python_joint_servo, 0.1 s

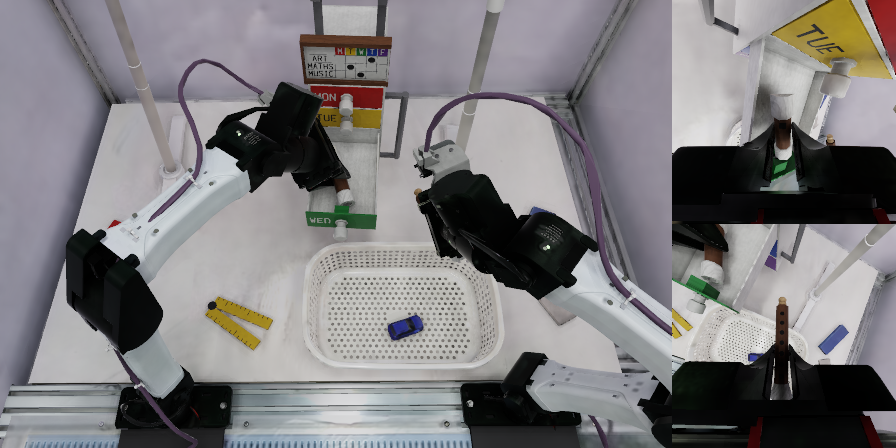R joints 49 59 67 -51 26 11, 227 -153 264, 76 20 -62, 36 -92 15, 20. L joints -37 97 93 -43 0 -55, 348 11 236, 55 -40 -74, 15 -82 56, 23. Camera -175 0 944, 51 2 -86, 0 -100 -2
right.servo_j([0.855, 1.037, 1.176, -0.895, 0.457, 0.198])
right.gripper.move(0.020)
left.servo_j([-0.645, 1.695, 1.625, -0.748, -0.004, -0.962])
left.gripper.move(0.023)

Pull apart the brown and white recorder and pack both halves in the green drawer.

right.gripper.move(0.000)
left.servo_j([-0.642, 1.695, 1.624, -0.754, -0.016, -0.948])
left.gripper.move(0.000)
